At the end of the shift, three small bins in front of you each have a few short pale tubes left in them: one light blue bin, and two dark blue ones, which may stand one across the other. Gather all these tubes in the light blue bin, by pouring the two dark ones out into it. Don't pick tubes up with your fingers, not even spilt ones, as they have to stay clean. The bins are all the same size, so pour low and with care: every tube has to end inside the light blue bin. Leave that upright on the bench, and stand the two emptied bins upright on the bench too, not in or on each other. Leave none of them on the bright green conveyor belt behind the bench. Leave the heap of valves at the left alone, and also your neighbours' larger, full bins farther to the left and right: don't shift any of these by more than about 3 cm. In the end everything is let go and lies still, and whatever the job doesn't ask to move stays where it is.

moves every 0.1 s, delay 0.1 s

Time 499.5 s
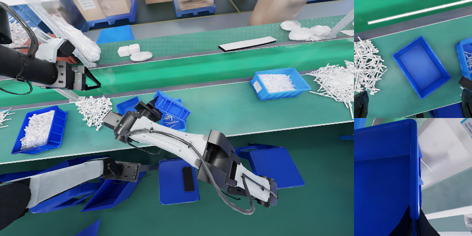C565 R475594317538515591434435538004 L418567316507589546599499486097

R501498499
hold
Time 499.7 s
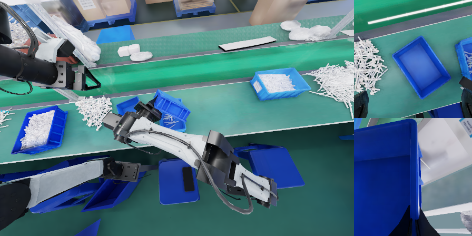C565 R475594317538513591432437537004 L418567316507589546599499486097

R501497500
R501493500
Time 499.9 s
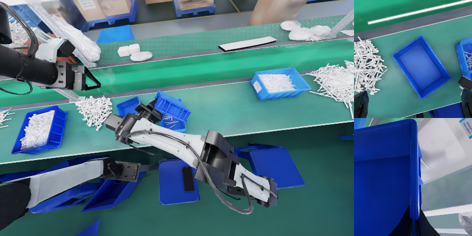C565 R476595317539512591431438538004 L418567316507589546599499486097

R501494500
R502493500
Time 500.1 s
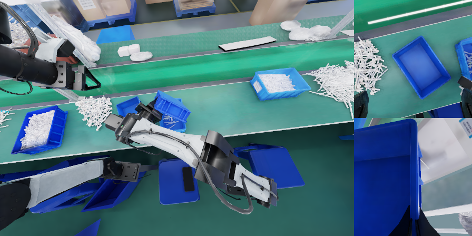C565 R475596317539512591431438537004 L418567316507589546599499486097

R502492500
R501491500
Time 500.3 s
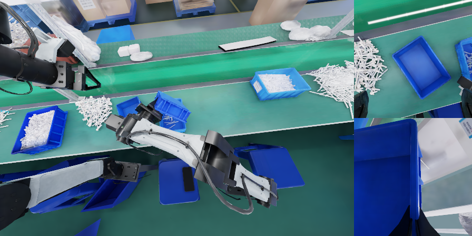C565 R475596317538512591431438537004 L418567316507589546599499486097

R501493500
R501497500
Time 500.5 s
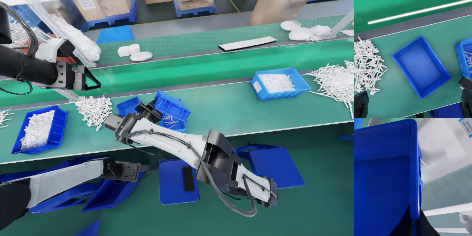C565 R476594317538512592432437537004 L418567316507589546599499486097

hold
hold
